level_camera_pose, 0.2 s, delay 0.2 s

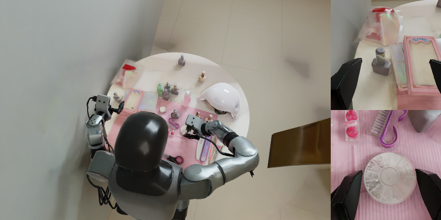R 104 885 339, -62 74 26, 39 1 92, 59. L -228 800 447, 28 36 89, 95 0 -30, 79. Camera 897, 0 90 45, 100 0 0
R526721335438574526539501592059 L443700362528536589595500470079

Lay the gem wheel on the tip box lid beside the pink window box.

R525714334438575524537501593018
